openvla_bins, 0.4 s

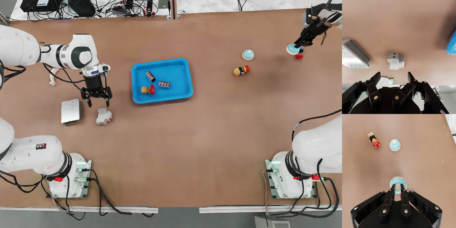R 678 -374 1094, -18 32 93, 22 -91 35, 20. L -370 -38 1056, 4 86 51, 100 -2 -3, 88. Camera 1029, -6 -38 -92

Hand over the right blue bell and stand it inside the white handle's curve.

128 128 128 128 128 128 0 128 128 127 129 127 128 255
